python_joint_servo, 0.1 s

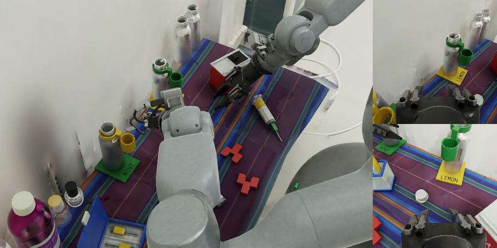R joints 15 29 -83 111 89 -17 25, 477 -162 43, 53 32 -79, 51 -86 0, 40. L joints -18 -47 78 -99 -87 16 -19, 573 7 120, 57 -49 -66, -68 -74 -3, 48. Camera 141 676 1068, 29 -55 -78, -89 -46 0
right.servo_j([0.254, 0.513, -1.444, 1.931, 1.560, -0.303, 0.435])
right.gripper.move(0.040)
left.servo_j([-0.319, -0.827, 1.361, -1.732, -1.521, 0.284, -0.336])
left.gripper.move(0.048)

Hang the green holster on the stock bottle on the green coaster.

right.servo_j([0.258, 0.496, -1.443, 1.929, 1.555, -0.306, 0.426])
right.gripper.move(0.041)
left.servo_j([-0.242, -0.900, 1.266, -1.744, -1.543, 0.292, -0.492])
